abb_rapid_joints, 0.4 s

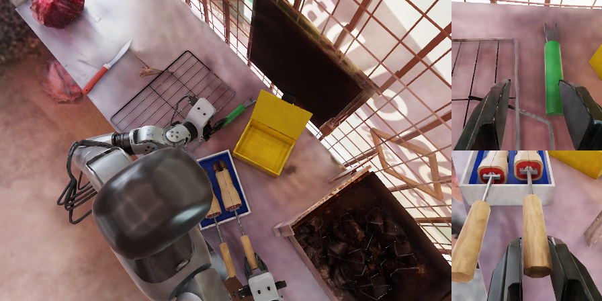R joints 43 -69 -2 -19 31 -33 45, 101 -157 67, 31 82 -48, 94 -35 0, 18. L joints 3 43 -10 -39 -54 30 41, 271 181 36, 86 6 -50, 7 -100 0, 41. Camera 89 -77 867, 16 20 -97, 78 -63 0
T_ROB_R: MoveAbsJ [42.9,-68.8,-2.4,-19.1,30.7,-33.3,45.3], vmax, fine, tool0;
T_ROB_R: g_MoveTo 17.8;
T_ROB_L: MoveAbsJ [2.9,42.7,-9.7,-38.7,-53.6,30.1,40.8], vmax, fine, tool0;
T_ROB_L: g_MoveTo 40.7;

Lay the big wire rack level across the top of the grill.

T_ROB_R: MoveAbsJ [41.9,-68.2,-1.0,-18.1,30.0,-33.3,45.6], vmax, fine, tool0;
T_ROB_R: g_MoveTo 0.0;
T_ROB_L: MoveAbsJ [23.8,46.1,0.2,-42.2,-47.8,16.5,30.8], vmax, fine, tool0;
T_ROB_L: g_MoveTo 41.4;
